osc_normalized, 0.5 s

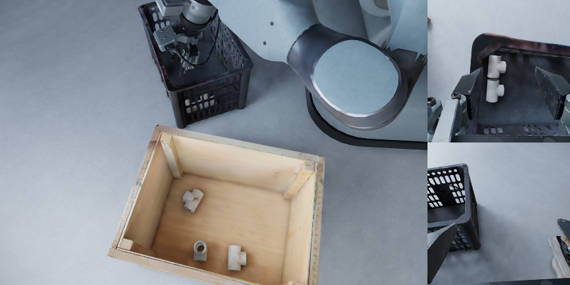R 302 -332 398, 79 21 -57, 27 -96 2, 101. L 451 184 265, 34 -2 -94, 48 -86 20, 55. Camera 306 713 862, 5 -45 -89, -100 -6 -2

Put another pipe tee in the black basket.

[0.000, 0.000, 0.000, 0.000, 0.000, 0.000, -1.00, -0.087, 0.419, 0.158, -0.020, 0.092, 0.123, -0.08]
